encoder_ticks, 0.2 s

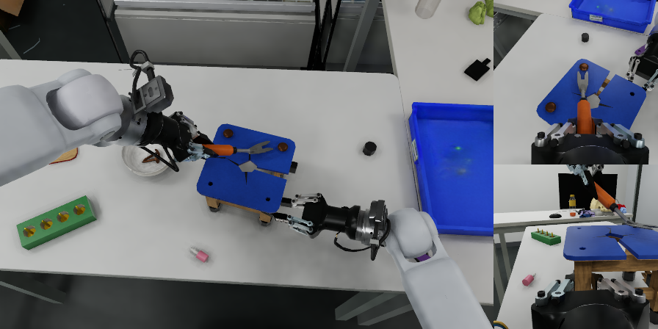R joints -46 56 4 86 23 -6 -58, 479 -8 86, 20 95 -24, 98 -21 0, 24. L joints -67 -52 117 -95 -90 20 30, 546 109 201, 23 -51 -83, -93 -38 -2, 21. Camera 167 14 896, 45 3 -89, 7 -100 0
1529,2685,2089,3024,2308,1981,1383,24,1291,1458,3384,967,1024,2278,2390,21

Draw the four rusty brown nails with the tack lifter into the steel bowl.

1529,2686,2087,3025,2307,1979,1382,0,1301,1453,3381,964,1020,2275,2379,0
